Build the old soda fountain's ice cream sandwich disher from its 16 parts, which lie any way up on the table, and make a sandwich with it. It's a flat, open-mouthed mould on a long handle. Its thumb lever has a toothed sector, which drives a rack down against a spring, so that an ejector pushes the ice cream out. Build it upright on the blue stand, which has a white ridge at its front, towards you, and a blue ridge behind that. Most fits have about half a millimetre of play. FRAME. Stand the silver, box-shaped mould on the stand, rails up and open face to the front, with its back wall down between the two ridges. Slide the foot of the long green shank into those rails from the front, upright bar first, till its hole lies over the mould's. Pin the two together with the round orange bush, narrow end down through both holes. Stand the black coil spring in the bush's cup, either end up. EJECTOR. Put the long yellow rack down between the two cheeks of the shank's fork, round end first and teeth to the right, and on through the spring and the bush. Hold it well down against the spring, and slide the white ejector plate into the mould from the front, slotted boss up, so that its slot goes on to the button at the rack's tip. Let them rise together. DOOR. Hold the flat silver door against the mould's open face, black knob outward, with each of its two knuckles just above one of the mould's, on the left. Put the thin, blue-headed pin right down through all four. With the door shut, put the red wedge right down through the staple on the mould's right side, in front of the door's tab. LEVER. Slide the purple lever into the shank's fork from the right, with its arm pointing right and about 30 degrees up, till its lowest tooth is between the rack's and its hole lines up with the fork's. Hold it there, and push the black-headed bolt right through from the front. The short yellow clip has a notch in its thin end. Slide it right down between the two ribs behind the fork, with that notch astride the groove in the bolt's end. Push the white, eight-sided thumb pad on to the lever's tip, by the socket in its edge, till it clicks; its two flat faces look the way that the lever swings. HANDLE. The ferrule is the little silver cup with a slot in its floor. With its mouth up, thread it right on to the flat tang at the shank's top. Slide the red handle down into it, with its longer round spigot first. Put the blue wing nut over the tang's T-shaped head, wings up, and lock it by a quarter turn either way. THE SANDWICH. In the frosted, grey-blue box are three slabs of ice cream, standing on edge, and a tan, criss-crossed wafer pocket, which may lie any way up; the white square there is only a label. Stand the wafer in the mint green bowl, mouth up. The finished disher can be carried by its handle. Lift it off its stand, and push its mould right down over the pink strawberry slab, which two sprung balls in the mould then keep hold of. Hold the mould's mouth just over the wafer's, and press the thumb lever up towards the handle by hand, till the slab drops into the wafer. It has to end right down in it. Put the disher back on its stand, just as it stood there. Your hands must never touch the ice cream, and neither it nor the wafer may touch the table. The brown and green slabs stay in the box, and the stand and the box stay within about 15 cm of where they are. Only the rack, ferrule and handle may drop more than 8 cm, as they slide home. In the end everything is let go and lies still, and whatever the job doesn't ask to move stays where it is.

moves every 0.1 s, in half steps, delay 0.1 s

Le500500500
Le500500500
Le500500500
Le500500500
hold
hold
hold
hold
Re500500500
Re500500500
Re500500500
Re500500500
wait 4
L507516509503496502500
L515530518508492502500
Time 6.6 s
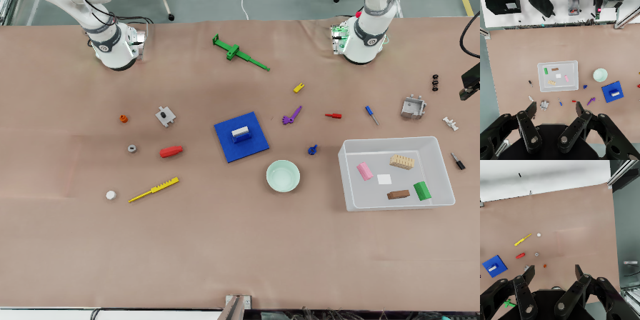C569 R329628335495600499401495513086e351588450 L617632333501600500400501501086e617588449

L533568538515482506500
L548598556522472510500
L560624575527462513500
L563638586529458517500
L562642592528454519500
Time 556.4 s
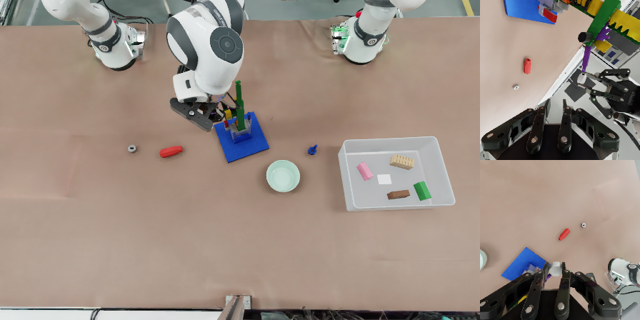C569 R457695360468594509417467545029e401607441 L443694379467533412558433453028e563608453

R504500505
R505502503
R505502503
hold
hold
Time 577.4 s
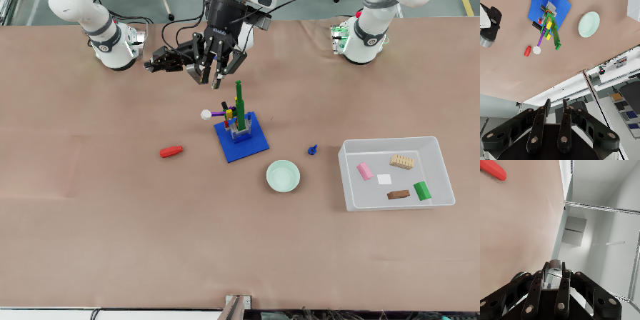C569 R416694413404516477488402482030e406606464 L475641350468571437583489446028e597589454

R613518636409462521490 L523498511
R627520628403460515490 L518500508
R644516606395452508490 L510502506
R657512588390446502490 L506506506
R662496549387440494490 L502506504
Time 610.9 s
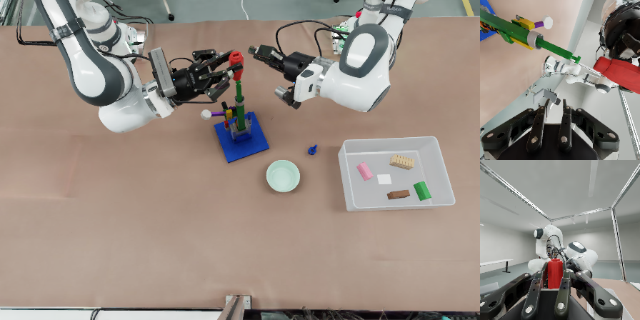C569 R492638366592476532533501406032e374596434 L500661393421522558456414473028e604590446

R503502515501496494490 L498476487505488508500
R503500515502496497490 L498474487504488509500
R503498515502494497490 L498474487504488509500
R503494515502494497490 L498476487504488509500
R503494515502494497490 L497476489504490509500
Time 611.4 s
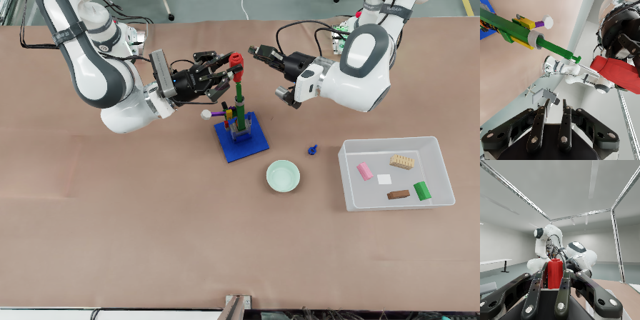C569 R492640366592476532533500406032e374596434 L500661393421521558457414472028e604590446

R503494515502496497490 L497478489504490509500
R501494514502496497490 L497478489504490509500
R502494513 L498478487504488509500
R501494510 L496478486504488509500
R501494510 L496478486504488509500
R501496510 L496478486502488508500
R501496510 L496478486502488508500
R501496510 L496478486502490508500
R501496510 L496478486502490508500
R499494509 L496478486502490508500
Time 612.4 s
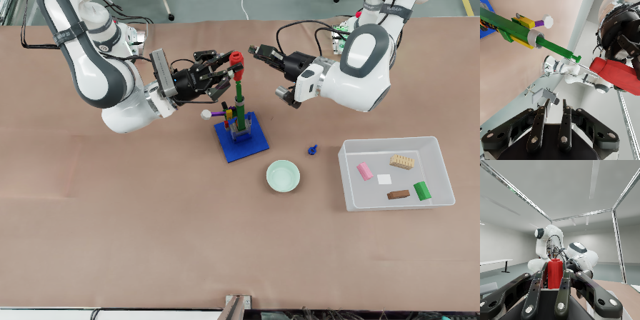C569 R492639367591475533534500406032e374596434 L500661393421521558457414472028e605590446

R500496507 L496478486502490508500
R500498504 L496478486502490508500
L499482490503490506500
L500488496501492505500
L500496500
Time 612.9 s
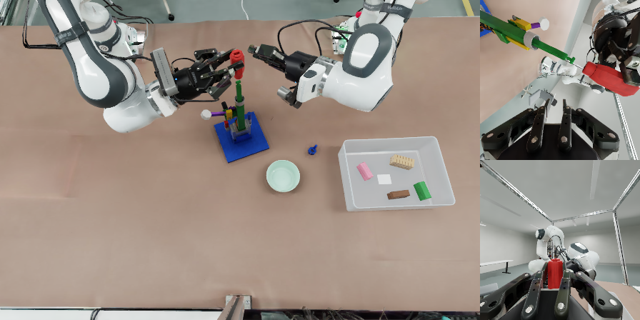C569 R492639368591474533534500406032e374596434 L500658391419518555460413469028e605590446

hold
hold
L497502498
L498502496
L497502498
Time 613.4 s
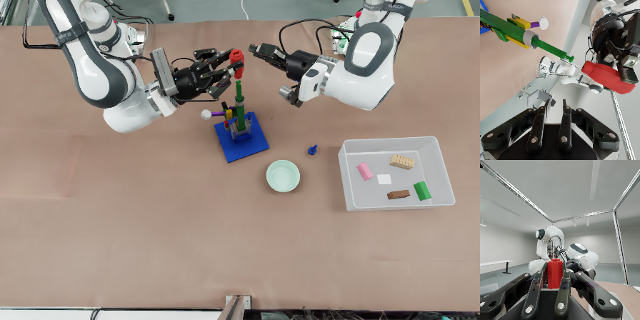C569 R492639368591474533534500406032e374596434 L500658391418517554461413468028e606589447

L498502499
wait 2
R500500500
R498502499
R500506500
R500510500
R500512500
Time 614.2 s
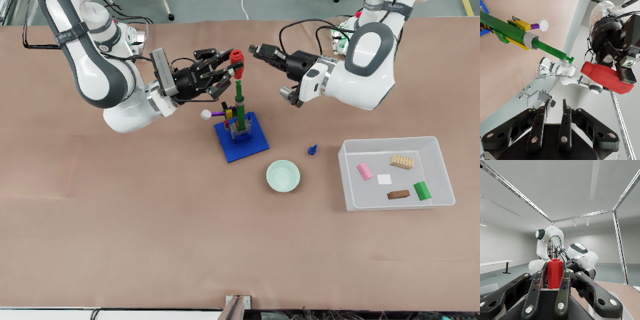C569 R492639368591474533534500406032e374597434 L500658391418517554462413469028e606589447

R500514500
R500516500499500502490
R500516500
R500514500
R500512500
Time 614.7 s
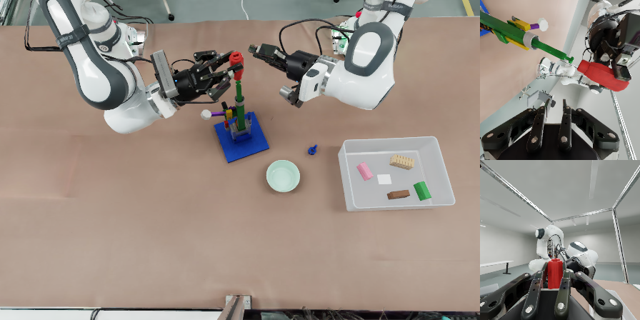C569 R492641368591474533534502406032e375597433 L500658391418517554462413469028e606589447

R502510501
R502510501
R502508501
R502506501
R500504500
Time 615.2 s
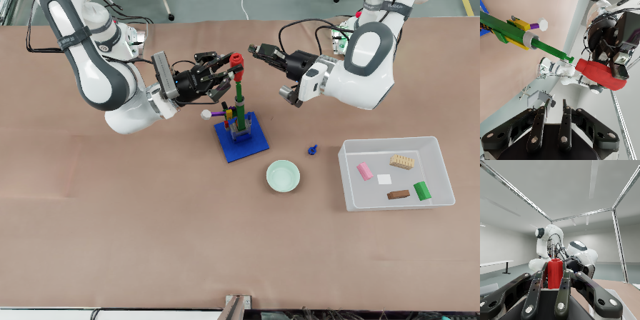C569 R492642368591474533534501406032e375597433 L500658391418517554462413469028e606589447

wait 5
R500504500
R500504500
R499506502
R499506502
R499508502
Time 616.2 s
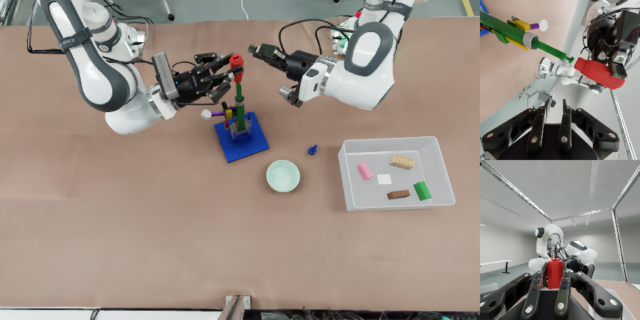C569 R492643368591475533534501406032e375597433 L500658391418517554462413469028e606589447

R499506502
R499506502
R499504502
hold
hold
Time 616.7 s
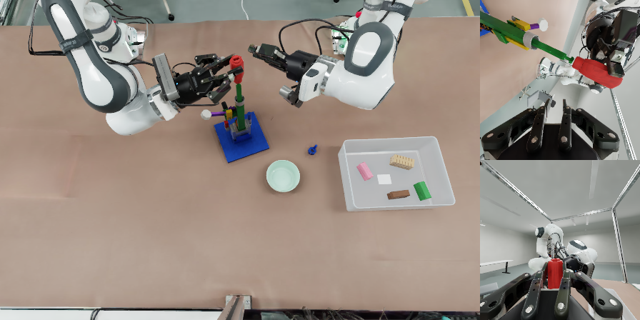C569 R492644368591474533534501406032e375598432 L500658391418517554462413469028e606589447

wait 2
R499502502
R499504502
R501506503
R501508503
R501510503
R501512503
R499510502
R499510502
R499506502
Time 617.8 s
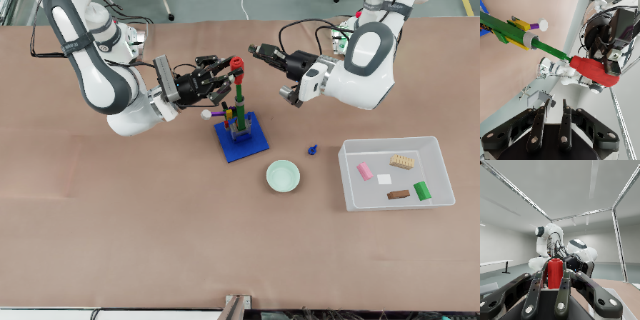C569 R492645368591474533534501406032e376598432 L500658391418517554462413469028e606589447

R499504502
R501504503
R501504503
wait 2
R499508502
R499514502
R500522500
R500528500
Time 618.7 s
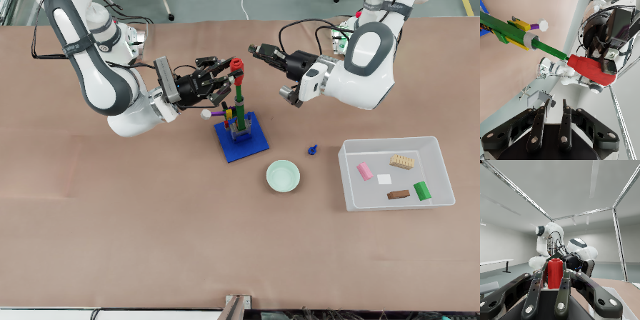C569 R492647368591475533534500406032e376599431 L500658391418517554462413469028e606589447

R500536500
R500540500
R500540500
R502540501
R502540501
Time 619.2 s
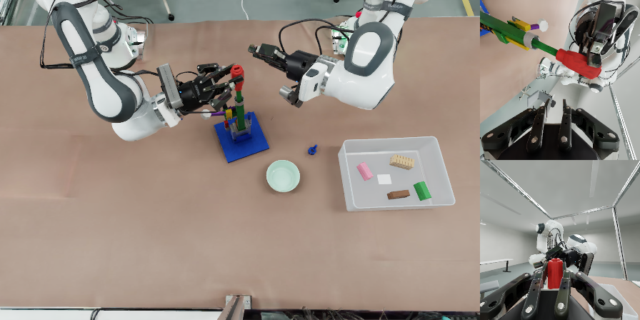C569 R492654368591475533534500406032e378601428 L500658391418517554462413469028e606589447

R503542499
R503546499
R501548498
R501550498
R503550499
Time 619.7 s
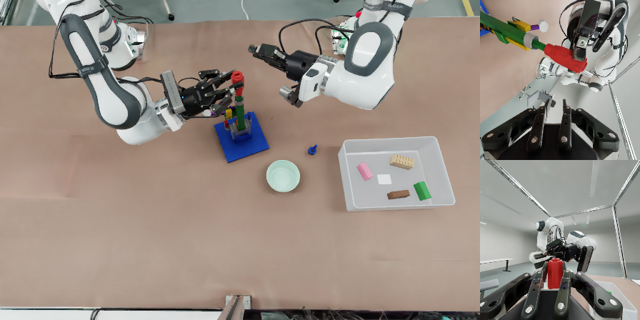C569 R491661369591475533534500406032e379603425 L500658391418517554462413469028e606589447

R503546499
R503542499
R504536498
R504530498
R504522498
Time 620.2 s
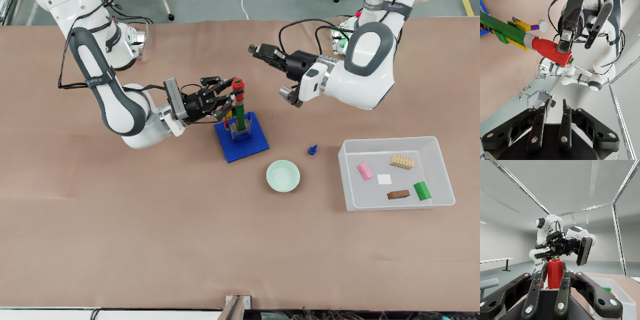C569 R492668369591475533534500406032e381606423 L500658391418517554462413469028e606589447

R503516499
R503508499
R502504501
R503504499
R502504501
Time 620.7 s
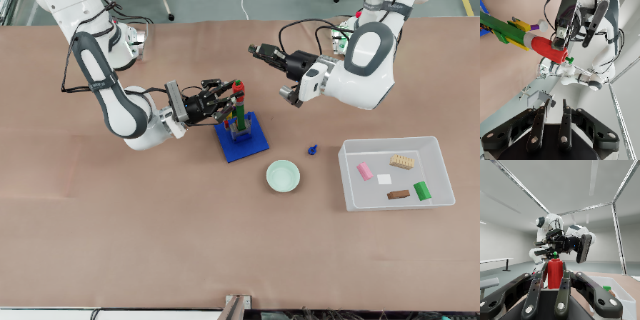C569 R492670368591475533534500406032e382607422 L500658391418517554462413469028e606589447

R503504499
R503504499
R503504499
R502504501
R502504501
R502504501
R502504501
R502504501
R503504499
R500502500499500502514
R500502500500500500514
R500502500500500500514
R500500500500500500509
hold
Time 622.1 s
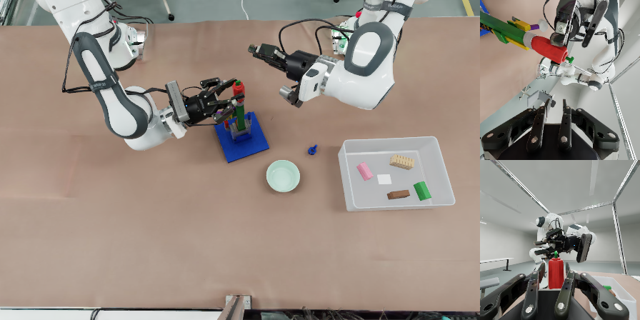C569 R492670369591475533534501406046e382607422 L500658391418517554462413469028e606589447

R499496497
R499494497
R499494497
R499494497
R499494497
R499494497
R499494497
R499496497
R498496499
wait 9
R494498499 L507518500503500488500
R492500498 L514536499506500478500
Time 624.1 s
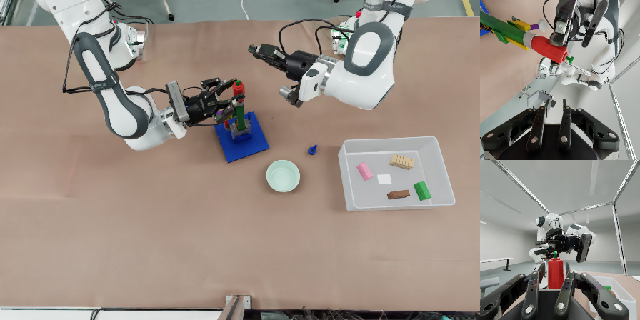C569 R492670368591475533534500406046e382607421 L500658391418517554461413468028e606589447

R484502495 L532572498508498458506
R476504493 L547604495509496441506
R470506492 L559622491509492429510
R466510491 L566626490509492426505
R466510494 L578628486505488424509
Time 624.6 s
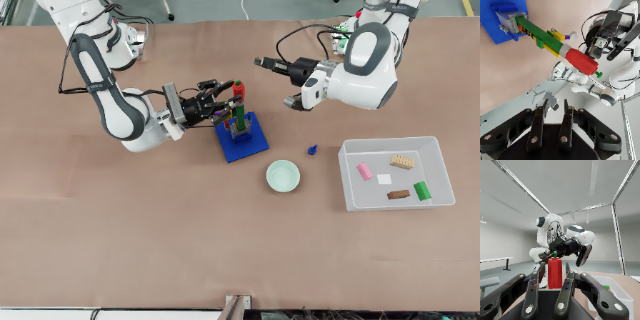C569 R489670367591475533534500406046e381607421 L507674390425539554437434460038e606589447

R470512496 L588630480503486420506
R478510498 L601634471498482417511
R483510502 L608634466494480415507
R491508504 L612630455490478418512
R492508505 L614626449485476419506
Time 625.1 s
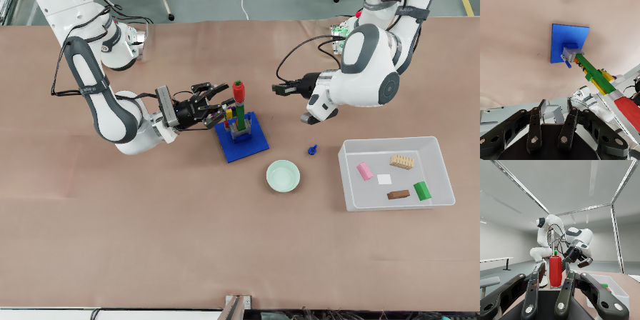C569 R485671365591475533534500406046e380607420 L525698385448572546418474449050e605589447

R495506504 L612622436477474424510
R495506504 L609620429474474426505
R495506504 L597616422469476435500
R495506504 L586614416466476440500
R495506504 L568606417464480451500
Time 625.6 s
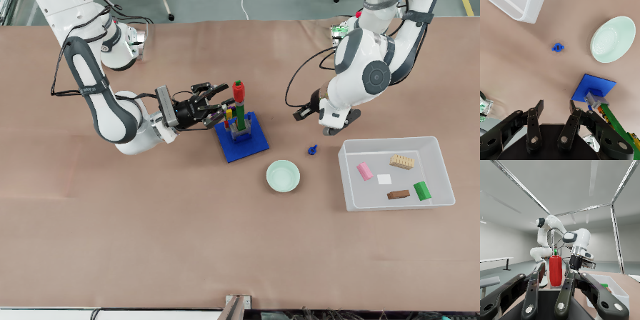C569 R485671365591475533534500406046e380607420 L545718373479594526424501435060e603590446

R495506504 L554598420464482458500
R496504502 L537580433468488467500
L524566444473492475500
L514550457481496482500
L509540466483500485500
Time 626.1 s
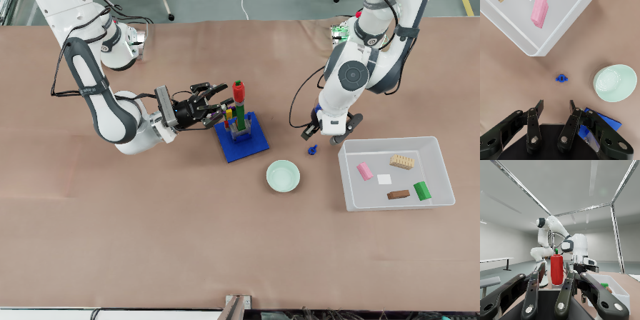C569 R484672366591475533534500406046e380607420 L552731362495600507433502426060e598592442

L507530472487502490500
L507526476489502491500
L507520481491504492500
L506518482493504491500
L504516486495504492500
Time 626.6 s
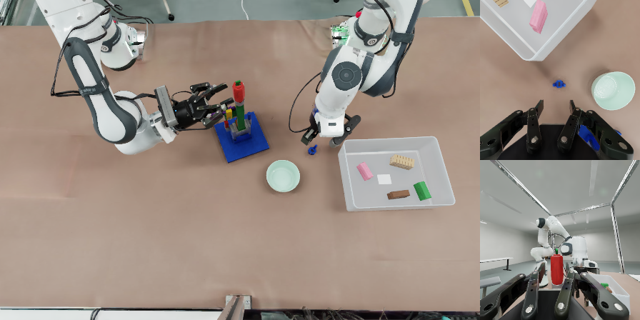C569 R484672366591475533534500406046e380607420 L553734360497600502434500425060e596593441

L503516488495506492500
L503516488495506492500
L504516486495506492500
L504516486494506494500
L505516487494506494500
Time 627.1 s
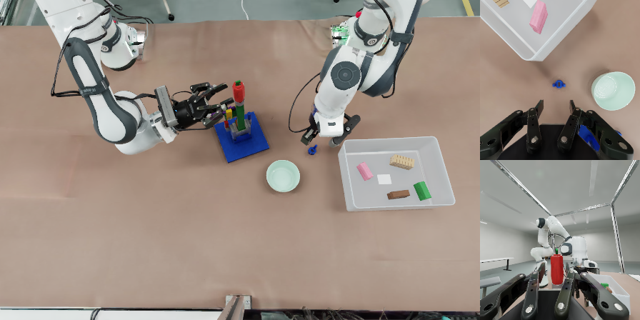C569 R484672366591475533534500406046e380607420 L553734360498600502434500425060e596593441

L505516487497504494500
L504516489497506494500
L504514489497506494500
L504514489497506494500
L504514489497506494500
L504514489497506494500
L504514489497506494500
L502512489496504495500
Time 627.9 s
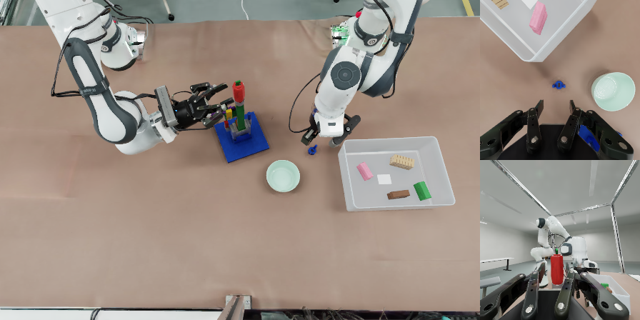C569 R484672366591475533534500406046e380607420 L553734359499600501433500426060e596594441

L499510490
L498506492
L497502494
L499500495
L499498495
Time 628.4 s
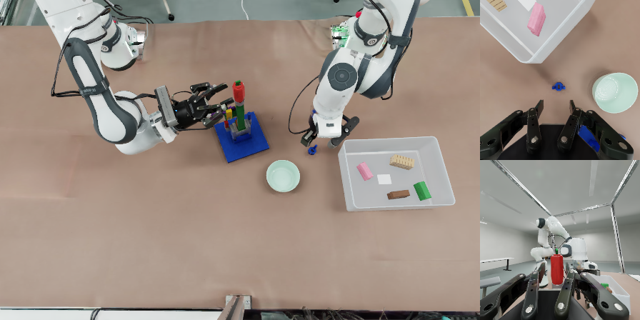C569 R484672366591475533534500406046e380607420 L553736359500600500433500426060e595594440

L499498495
L499498495
L499498495
L499498495
L499498495
L499498495
L498498496
hold
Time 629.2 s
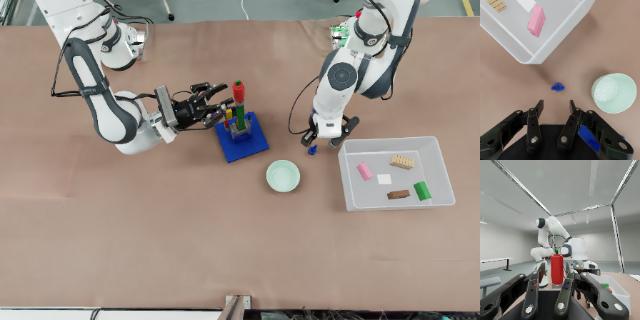C569 R484672366591475533534500406046e380607420 L553735358500600499433499426060e595594440

hold
hold
hold
L503510499501500498513
L505518496501500498513
L511534490503500499513
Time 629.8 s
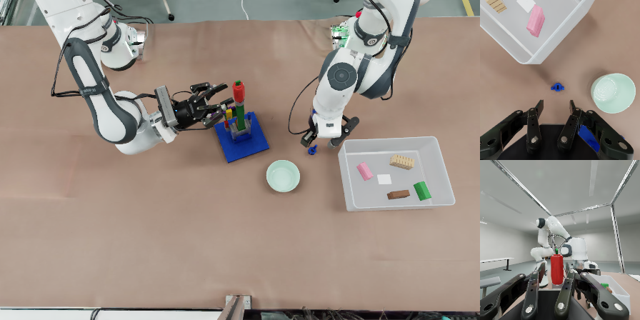C569 R484672366591475533534500406046e380607420 L553736358500600500433500426071e594595439

L514550485
L516560481
L517566480
L513560482
L506552485503502506500
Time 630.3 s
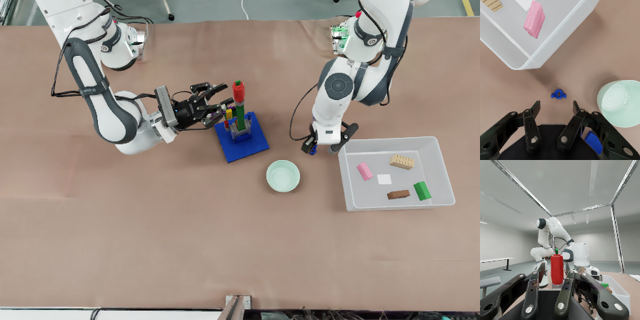C569 R484672366591475533534500406046e380607420 L557745356503600499433502426073e590598435

L499540490502502508500
L494530494502502508500
L491520499502502508500
L490514501502502508500
L490508501504500509500
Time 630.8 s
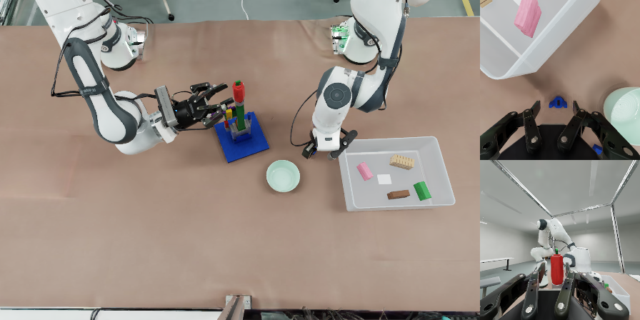C569 R484672366591475533534500406046e380607420 L558751355504600499432502427073e587601431

L493504500504500509500
L493502500504500509500
L495502501502500508500
L494502503502500508500
L494502503502500508500
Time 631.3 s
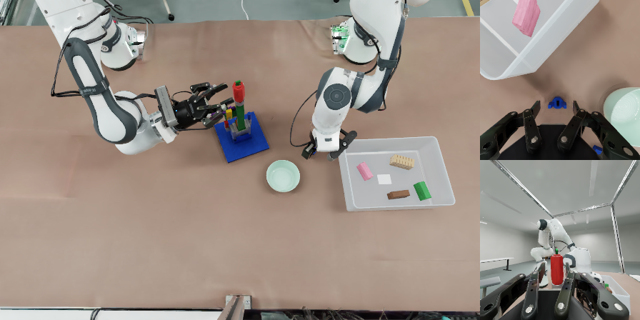C569 R484672366591475533534500406046e380607420 L558752354504600499432502426073e587602431

L494502503502500508500
L494502503502500508500
L495502504502502508500
hold
hold
hold
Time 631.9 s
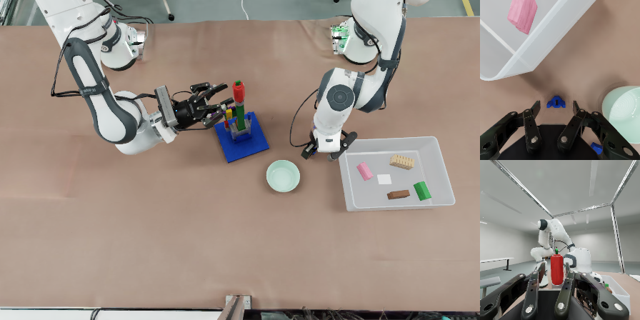C569 R484672366591475533534500406046e380607420 L557752354500600500432500427073e588602430

L500500504
L500500504
L501500503
L502500504
L502500504
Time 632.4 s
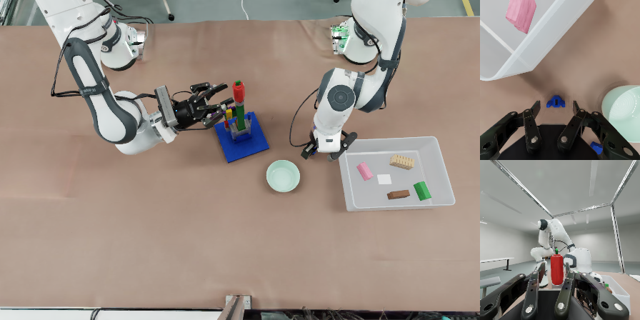C569 R484672366591475533534500406046e380607420 L557752354500600500432500427073e588602430

L502502504
L501504503
L501506503
L501508503
L501506503
L501506503
L501504503502500501460
L502502501502500501460
L502502501500500500460
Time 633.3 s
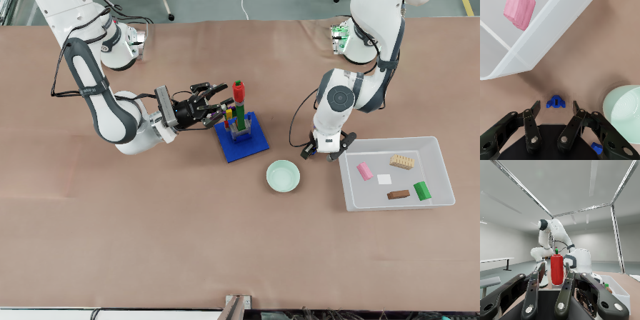C569 R484672366591475533534500406046e380607420 L556753355499600500432500427058e588602429

L502500501501500498460
L502500501501500498460
L502502501501500498460
L502502501501500498460
L502502501501500498460
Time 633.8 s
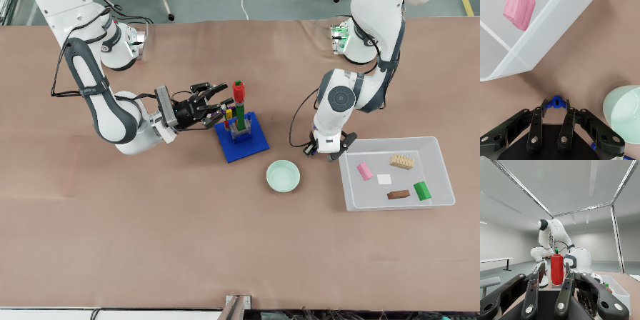C569 R484672366591475533534500406046e380607420 L557753354499600500432500427042e588602429

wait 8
R497500501503502502500 L502496501
R495500501505502503500 L502490501
R487500506512506507500 L497468501501502498490
R482498510519510511500 L494448499500506500490
R476494516527514513500 L477410496499520502490
R472484520532516517500 L461376496499534502490
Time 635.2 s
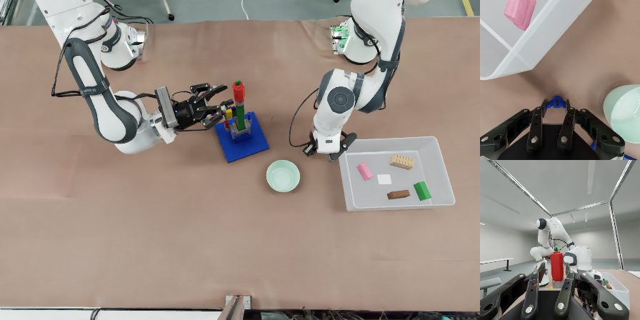C569 R484674366592477531533506406046e379606422 L556751355500600502430501428042e589601431

R472474523537520517500 L439340497498552503490
R475468527538522518500 L423320497497566505490
R480468530539522516500 L413310498497576505490
R482470534539522516500 L409310500497580505490
R487472534538520515500 L407314501496582502490
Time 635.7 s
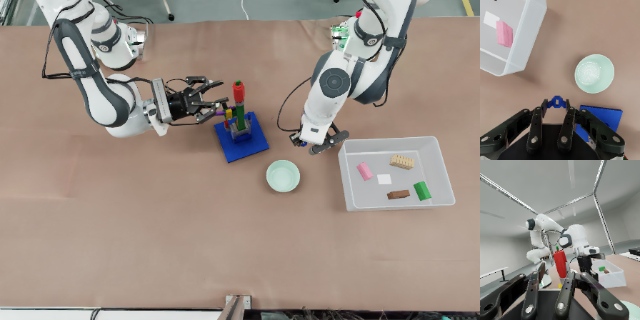C569 R481672369597483519523527407046e375599430 L541723354497600504408499461041e593595439

R488476532536520514500 L407318501495584501490
R489476531537518512500 L408326502495582501490
R490476529535518511500 L411334501493580500490
R491478527533518510500 L423352501493572500490
R493478528533518510500 L433368500492566498490
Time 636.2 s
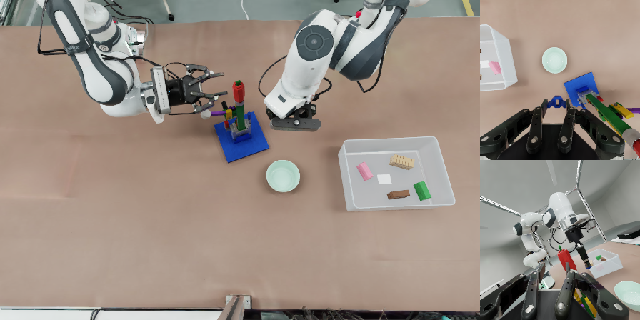C569 R481671373599490509513546412046e371593441 L522693356496600506401495511041e595593444

R493478528532518509500 L444388500492558498490
R493478528532518509500 L450402498492552498490
R493478528532518509500 L453414498492548498490
R493480528530516508500 L454420496493548496490
R493480528530516508500 L452424495493546496490
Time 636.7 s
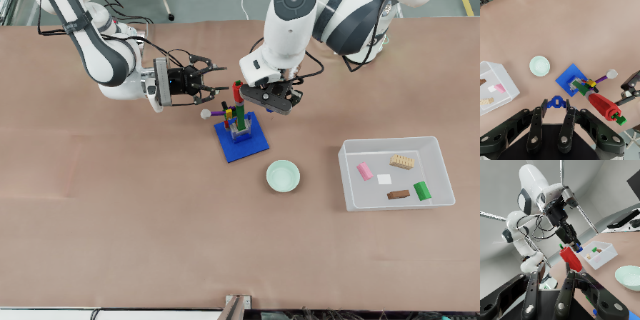C569 R483670377600497500502560420046e368589449 L512675359496600505410494544042e593593445

R492482525529516506500 L451424497493546496490
R494482529529516506500 L451426497490546497490
R496482535526516506500 L450428498490548497490
R499484548523514504500 L451430501490548497490
R502482559518512501500 L451430504490550497490
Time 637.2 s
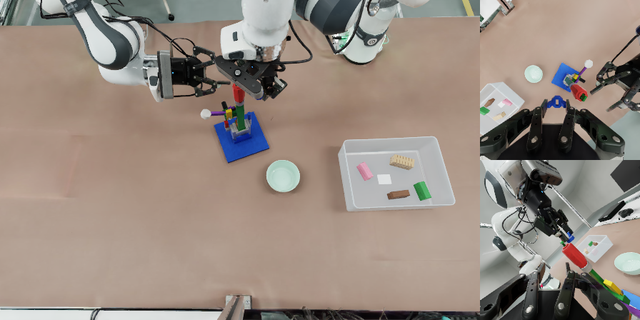C569 R485669381600503494494570429046e365587456 L503663362498600505427495568042e589595443

R502488571514508499500 L450432506490552497490
R501494577510508499500 L450434510490554497490
R494500569508506498500 L451444513490552497490
R490502561505506499500 L452452514490550497490
R484502544504508498500 L464470506490540497490
